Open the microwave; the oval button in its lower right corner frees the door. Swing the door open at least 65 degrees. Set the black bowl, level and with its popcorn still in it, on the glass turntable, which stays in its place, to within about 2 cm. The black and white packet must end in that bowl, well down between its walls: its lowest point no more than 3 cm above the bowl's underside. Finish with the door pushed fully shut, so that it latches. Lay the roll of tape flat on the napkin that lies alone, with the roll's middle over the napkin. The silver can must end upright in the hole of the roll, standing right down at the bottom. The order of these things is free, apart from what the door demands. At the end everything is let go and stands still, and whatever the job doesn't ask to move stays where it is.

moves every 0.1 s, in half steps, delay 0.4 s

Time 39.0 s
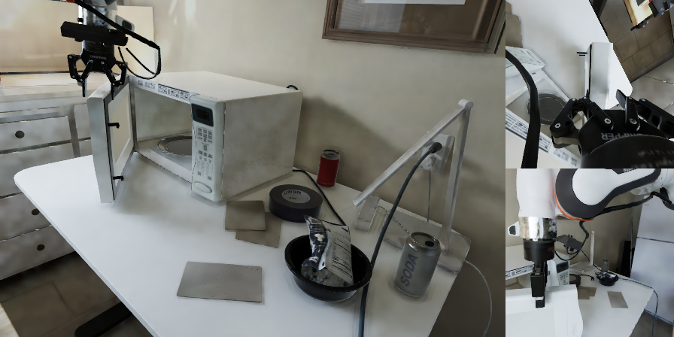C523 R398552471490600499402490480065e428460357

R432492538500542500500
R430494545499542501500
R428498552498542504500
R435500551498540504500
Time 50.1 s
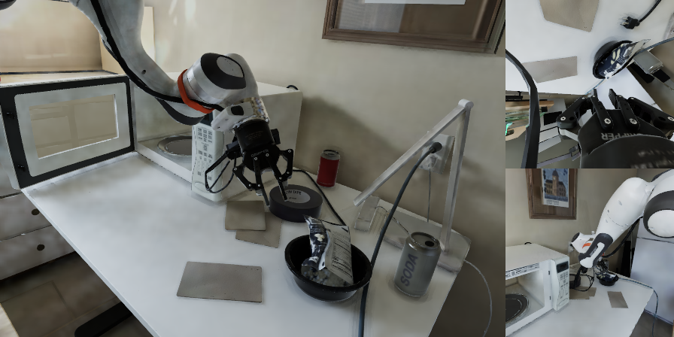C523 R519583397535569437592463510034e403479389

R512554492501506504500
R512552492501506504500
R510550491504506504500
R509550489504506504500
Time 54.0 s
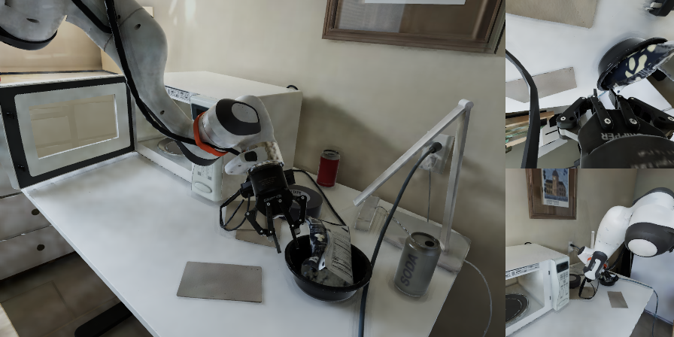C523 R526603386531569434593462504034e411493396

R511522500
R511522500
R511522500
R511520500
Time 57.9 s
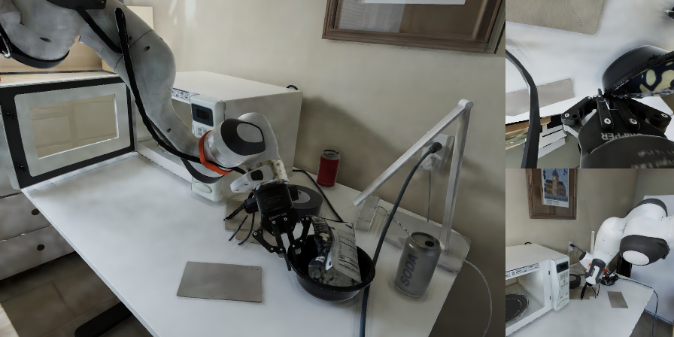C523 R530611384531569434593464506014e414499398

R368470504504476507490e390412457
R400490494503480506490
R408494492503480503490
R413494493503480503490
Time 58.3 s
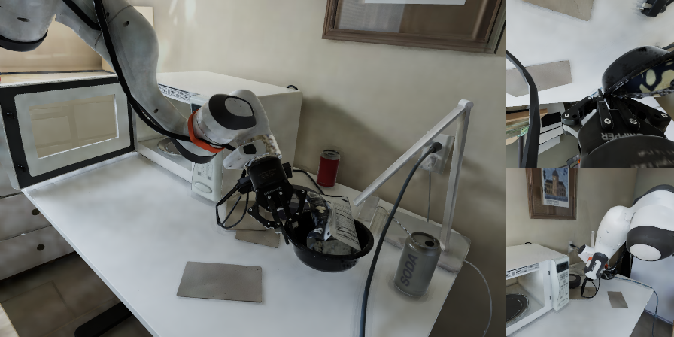C523 R525597387537567435591461512014e404492396

R405492497503478503490
R417494498504482504490
R411496506504480504490
R409498510506478503490
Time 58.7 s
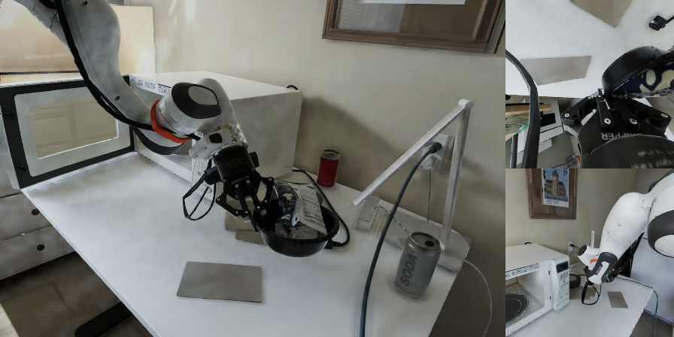C523 R510594390543567440590462522014e389484393

R403498516506476503490
R416502509504482502490e447460448
R414504516504480502490e447466448
R417506522504478502490
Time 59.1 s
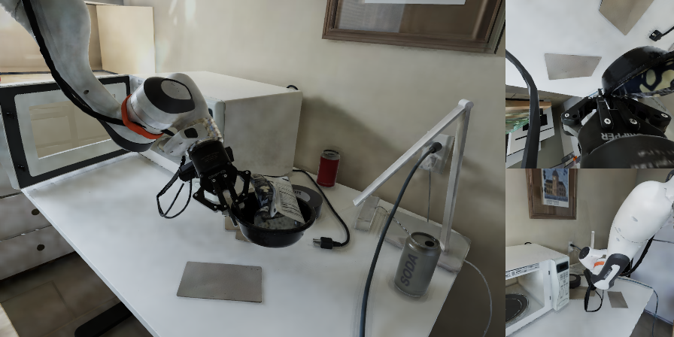C523 R499592392549567444587463532014e378480388

R412504529504476502490
R426506519504480502490
R427506524503480500490
R427506529503478500490
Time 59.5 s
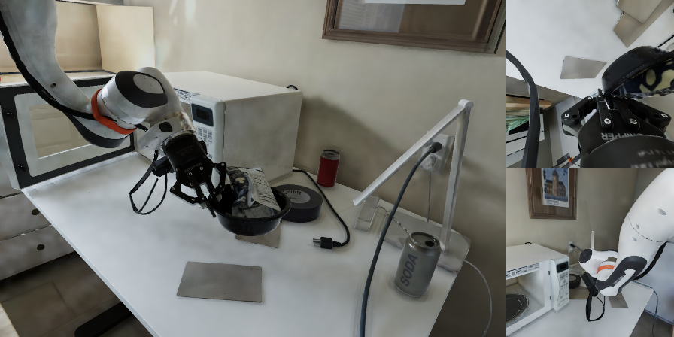C523 R487590397555568451583463542014e368476381

R422506536501476501490
R435508527503480503490
R432508530503478503490
R432508532504478502490e475484458
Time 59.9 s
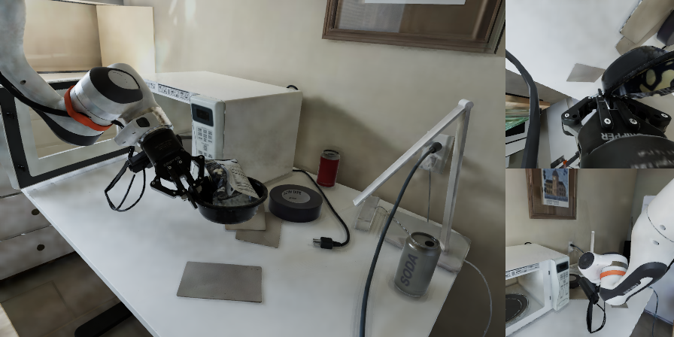C523 R477589403561568458577463552014e360475375

R425508539503474500490e471486456
R436508528501480501490
R435508530501478501490
R438506533500476500490
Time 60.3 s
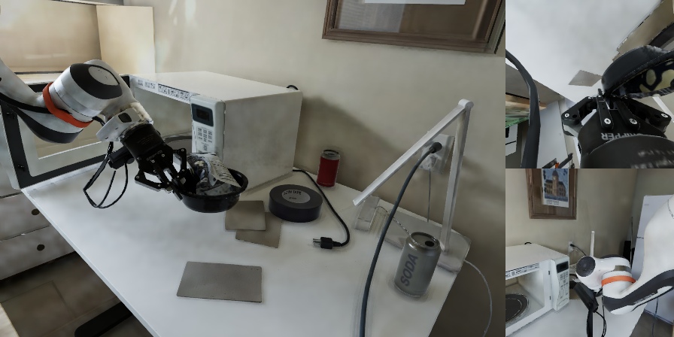C523 R467589411565568466570463561014e354474369

R432506541500474500490
R443506530500478500490
R441506533500476500490
R437506538499474501490
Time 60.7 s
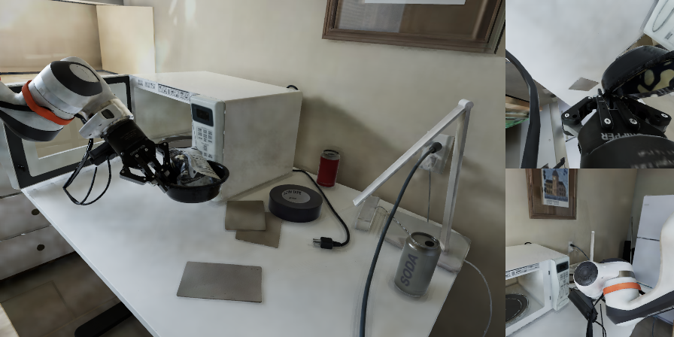C523 R457588418569568475562462569014e349474364

R430504545499472501490
R443506536499478501490e487498477
R440506538499476501490e485500478
R437508541499474501490
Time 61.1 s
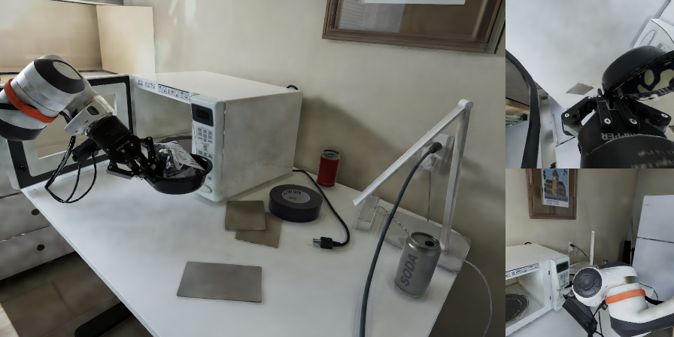C523 R448588426572568484553462576014e346473360

R431508549497472500490
R443508539497476500490
R443508541497476497490
R441508546497474497490
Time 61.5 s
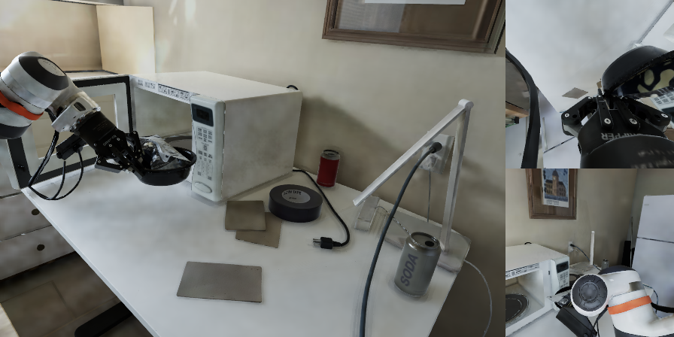C523 R439587433573568493544461581014e343473356

R434508552497470497490
R449508542496474496490
R453508549496474496490
R456508559496474496490
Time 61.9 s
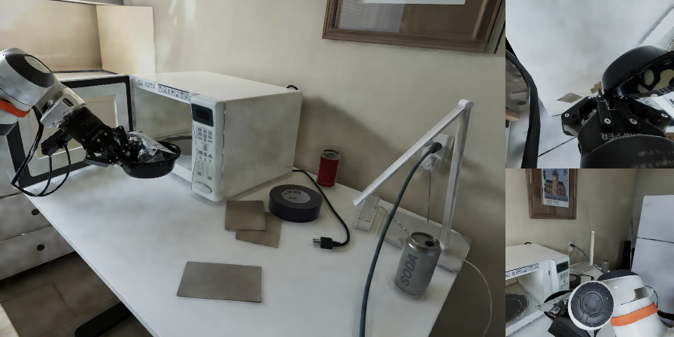C523 R429587440573569502534462586014e341474352

R453508573499472496490
R468508557499478496490e491520517
R484510566497480497490
R498512575497482497490
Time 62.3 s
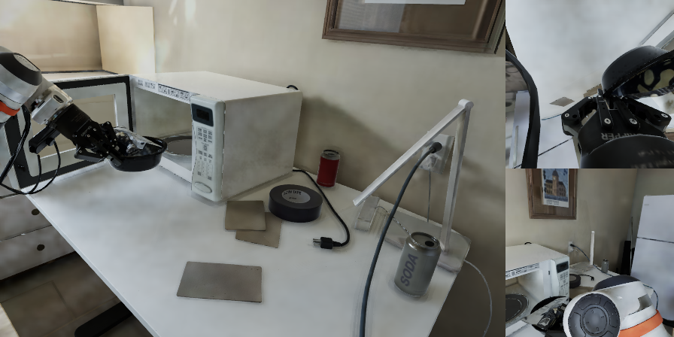C523 R420586448572568511523462590014e340474351

R505514585497482497490
R521514592499486499490
R534514594499488499490
R539514584499490499490
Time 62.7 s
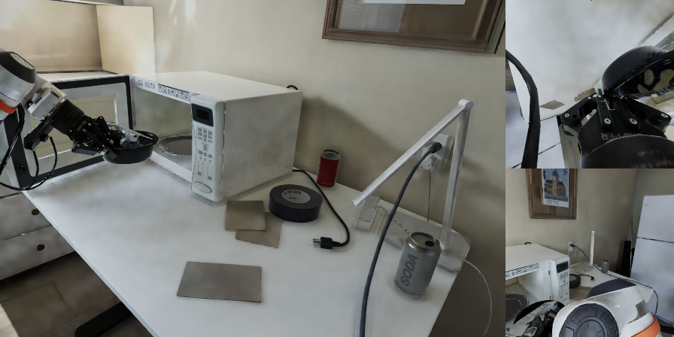C523 R414585458571568519512462592014e339476353

R546514583499494499490
R550514581
R545514576
R549512577e534536567
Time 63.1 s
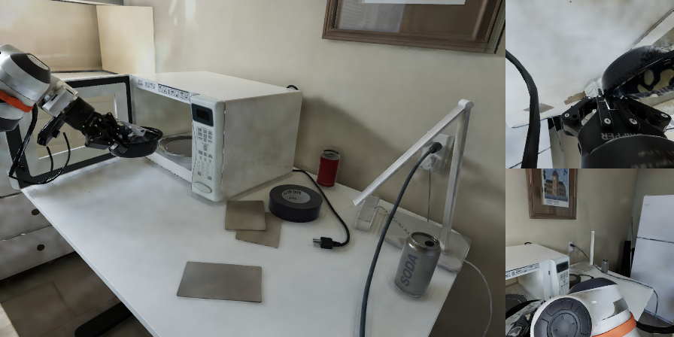C523 R417585470570568523506462592014e341480361

R550512581e537538567
R545514576
R547516579
R550516579
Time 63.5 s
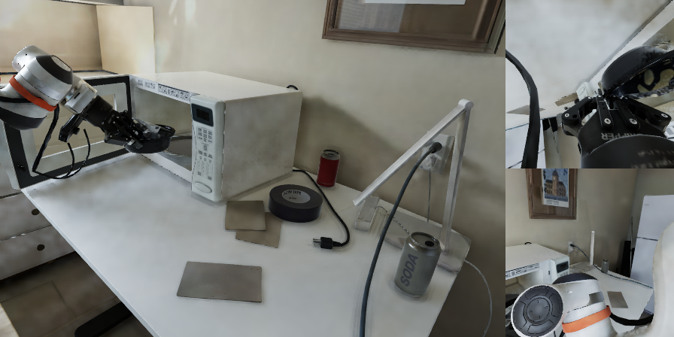C523 R424585481570567524505462592014e346483371

R546514574
R552514574
R553512576
R549512572
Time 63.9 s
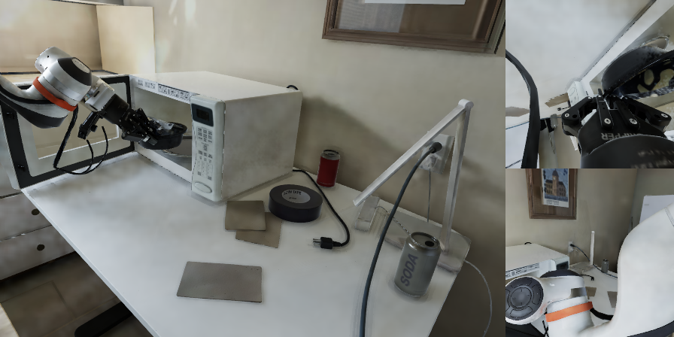C523 R432586491570567525503462593014e351488379

R545514567
R539516557
R532518550
R525516542
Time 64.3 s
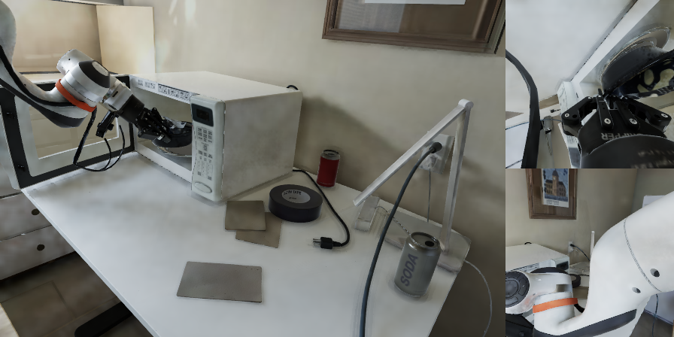C523 R441587501570567525503462593014e357493387

R514510530
R510508526
R509506522
R509506522
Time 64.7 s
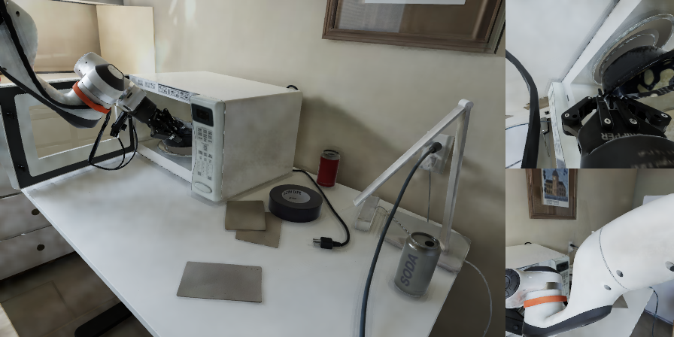C523 R447589508570567525503463593014e363497392

R513508520
R515508522
R515508522
R512504519
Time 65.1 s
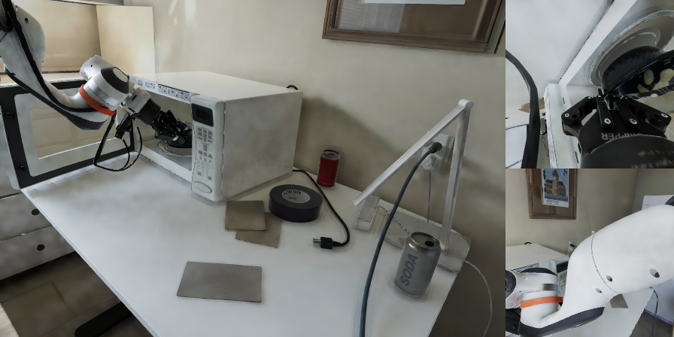C523 R449590511571566525502463593014e366500395

R508500515
R504498510e508506506
R500496508e506504503
R501494507
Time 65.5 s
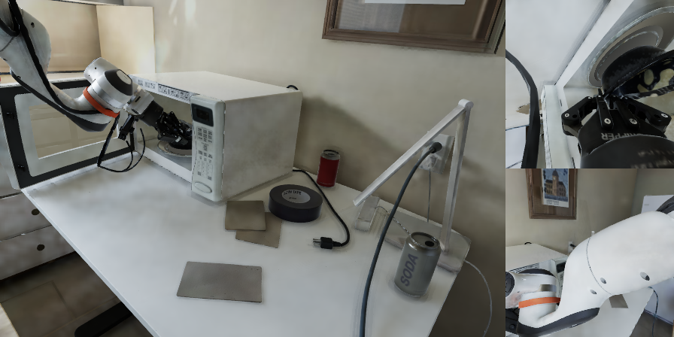C523 R451592513571566525502463593014e367502396

R503492506
R505490506
R505490506
R505490506
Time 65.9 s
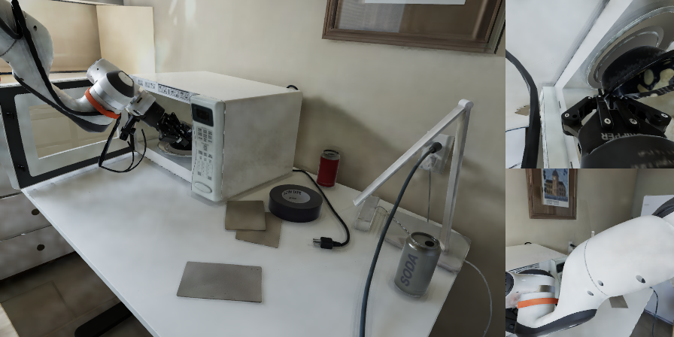C523 R451593514570567525502463593014e368504397

R506492503
R506494503
R506494503
R506494503
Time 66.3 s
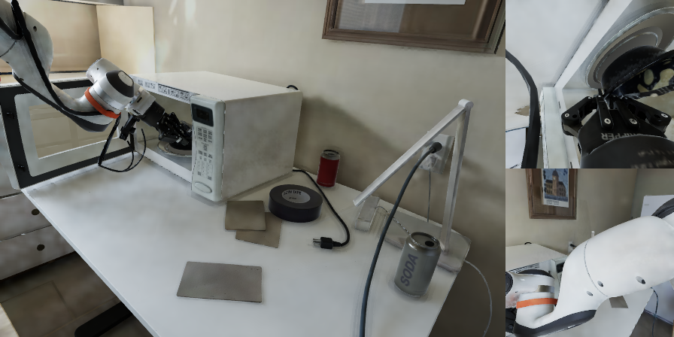C523 R451593514570567525503463593014e368504397

R506494503
R510498508
R515502513
R515510513
R511518512
R505524509
R498526507
R495518507501500501528
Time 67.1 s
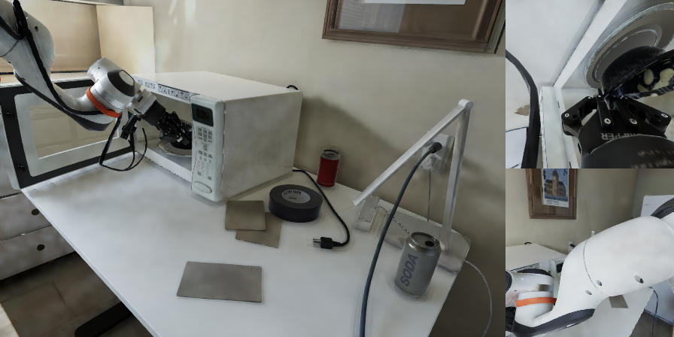C523 R452592515570567524504463593014e369504397

R495510507503500503528
R497506506503500503528
R497502506503500503520
R498502504503500503511
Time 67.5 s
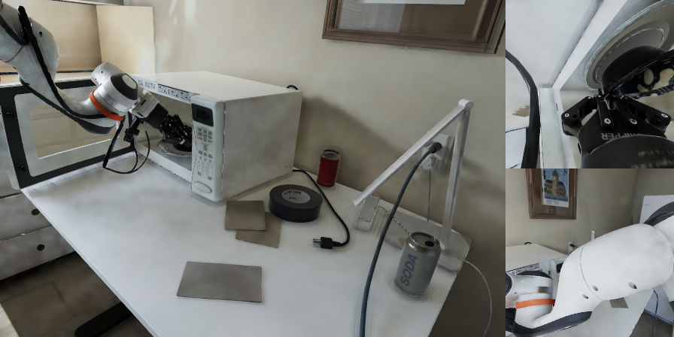C523 R453595515571567524503463593014e370507398

R497504503
R497504503
R497504503
R497504503
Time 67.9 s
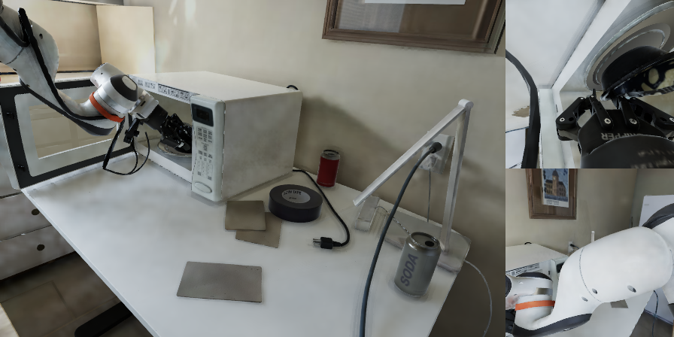C523 R453595516571567524503463593041e370507398

R497504503
R497504503
R497502503
hold
R487478495
R475458485
R453448467
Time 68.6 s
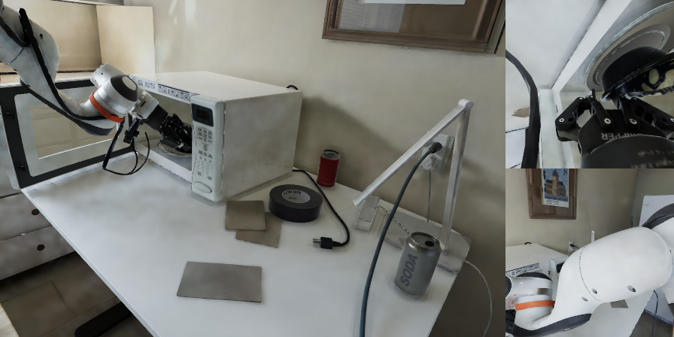C523 R453596516570567524503463593042e370507398

R436444448
R435452435
R428456425498502504493
R428458422498502507493
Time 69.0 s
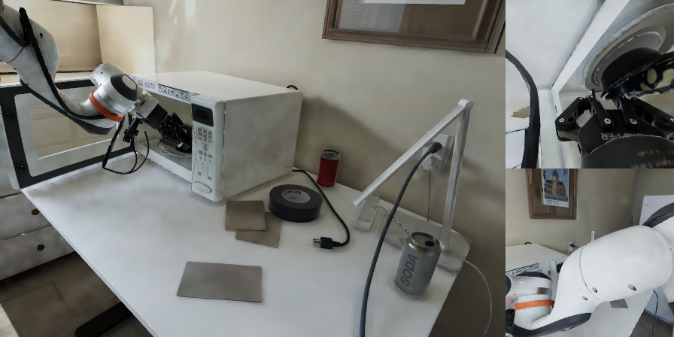C523 R452594516570567525503462593042e369506398

R427456418498502510495
R445464428500502508500
R431446428499500517487e472410431
R414430427499498525487e487390417
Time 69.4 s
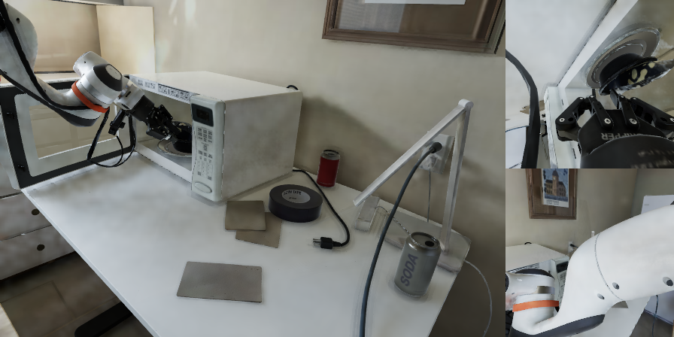C523 R441588512569567526502462592038e362500393

R394412426499494534475
R379404421495492539484
R376402421491490549480
R377404422489488556486
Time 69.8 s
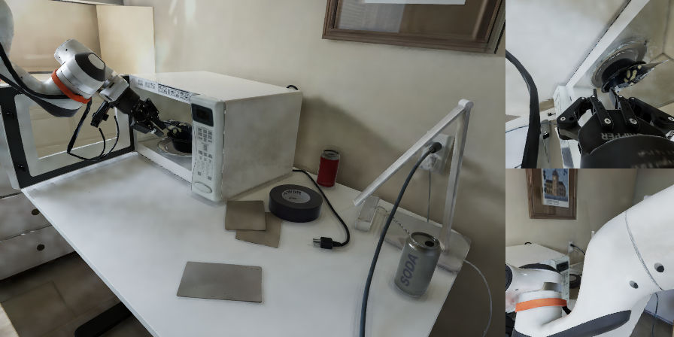C523 R431582507566570527503461592031e357490385

R391410434487484560492
R402414443489482562500
R410424455487482563500
R414428465487482563500
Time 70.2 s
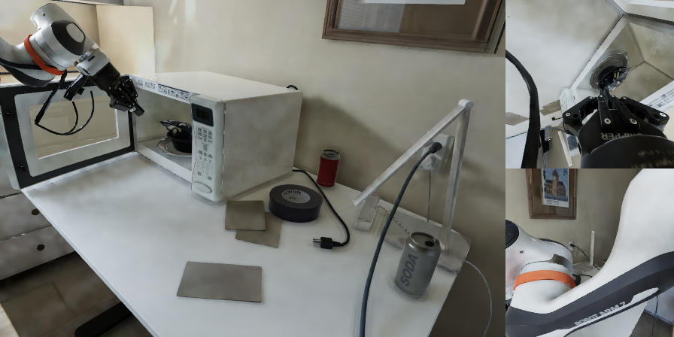C523 R415566502553579531506460591005e358475374

R418430475487480560500
R420426484490480558500
R415438496491482549500
R408450506491484543500e509504513
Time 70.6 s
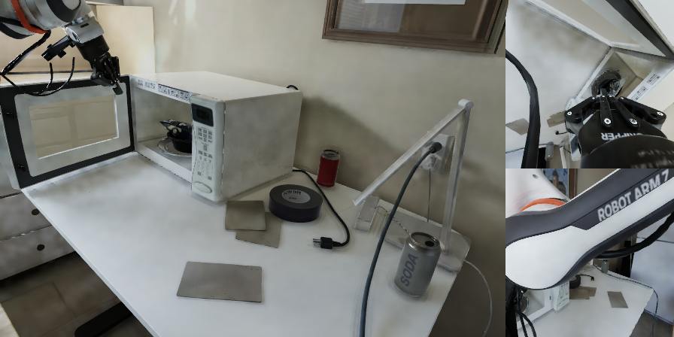C523 R401551498526591532511464593000e371461364

R407464514490486536500
R406484524490488528500
R409500537491490519500
R413512544491490514500
